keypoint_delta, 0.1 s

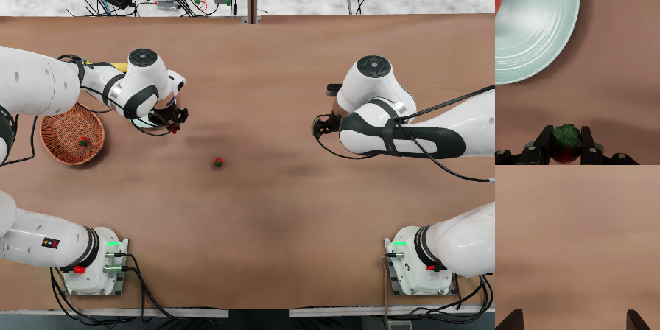R 265 872 416, 0 100 0, 100 0 1, 89. L -275 946 498, -2 100 -1, 99 2 17, 28. Camera 1024, -1 94 35, 100 1 0

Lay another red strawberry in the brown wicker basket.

R500500500505500500496500500 L452495501479499499533501506
